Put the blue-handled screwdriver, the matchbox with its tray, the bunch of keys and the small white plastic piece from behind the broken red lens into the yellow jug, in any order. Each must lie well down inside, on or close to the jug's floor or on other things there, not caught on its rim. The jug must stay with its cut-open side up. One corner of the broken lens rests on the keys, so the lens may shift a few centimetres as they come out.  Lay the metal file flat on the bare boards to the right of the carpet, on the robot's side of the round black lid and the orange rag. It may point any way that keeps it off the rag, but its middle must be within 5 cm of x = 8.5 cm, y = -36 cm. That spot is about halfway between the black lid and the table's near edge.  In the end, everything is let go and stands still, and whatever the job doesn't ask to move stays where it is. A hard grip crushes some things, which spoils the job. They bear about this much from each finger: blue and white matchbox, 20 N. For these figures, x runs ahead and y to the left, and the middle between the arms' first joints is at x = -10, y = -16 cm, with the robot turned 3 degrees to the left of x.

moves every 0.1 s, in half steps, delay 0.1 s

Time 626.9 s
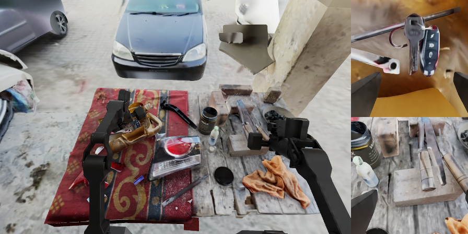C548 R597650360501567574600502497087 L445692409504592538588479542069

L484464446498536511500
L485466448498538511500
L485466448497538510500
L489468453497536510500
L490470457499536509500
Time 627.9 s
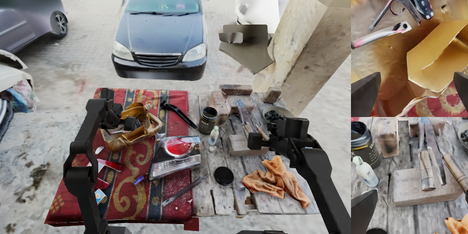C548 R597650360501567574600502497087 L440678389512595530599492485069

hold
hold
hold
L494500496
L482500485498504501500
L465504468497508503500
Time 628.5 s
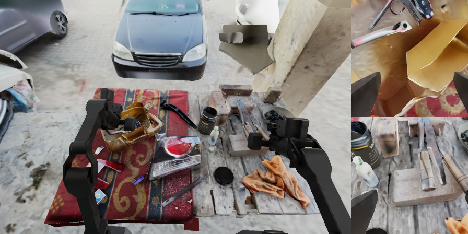C548 R597650360501567574600502497087 L439678388512595530599492485069

L450510452498512505500
L440514435498516505500
L436518419498518505500
L435524405498520505500
L440530394498524507500
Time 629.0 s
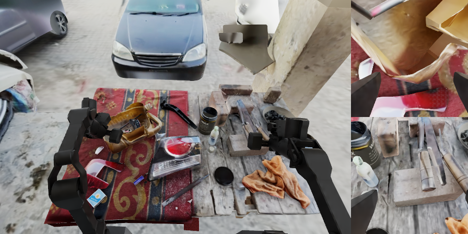C548 R597650360501567574600502497087 L426680373512596526596495473069

L446534383498524505500
L457540379500524504500
L472544378501524504500
L484548382501526502500
L495550389503524501500
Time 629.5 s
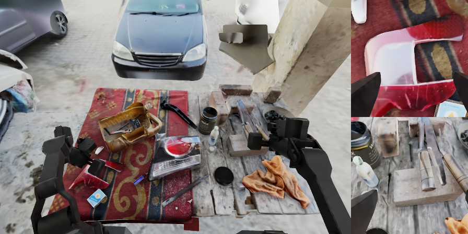C548 R597650360501567574600502497087 L415689343515596523589498454069

L505550398503522501500
L513548410504518500500
L517544425504516500500
L519538442504514500500
L514528458504510500500
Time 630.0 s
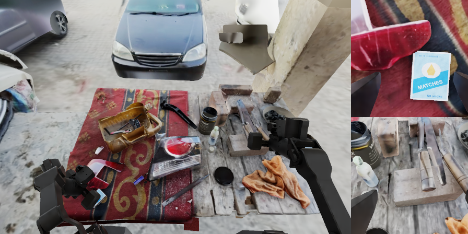C548 R597650360501567574600502497087 L417700320519595524580499440069

L508516476503506501500
L503506490
hold
hold
hold
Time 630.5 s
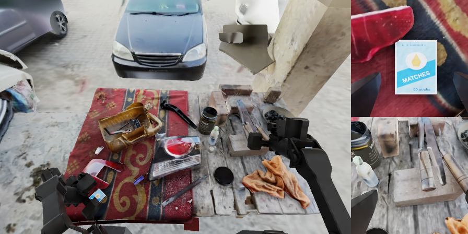C548 R597650360501567574600502497087 L419703316519595524577501436069

hold
L500504500
L500508500
L500510500
L500510500
L500508500
L502508499
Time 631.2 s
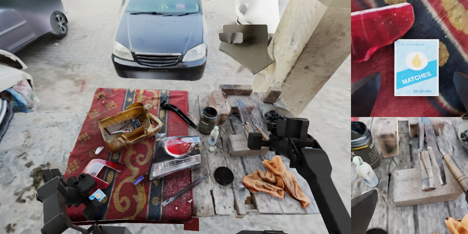C548 R597650360501567574600502497087 L419705316519595525577501436069

L503508501
L501508502
L501508502
L501510502
L501510502
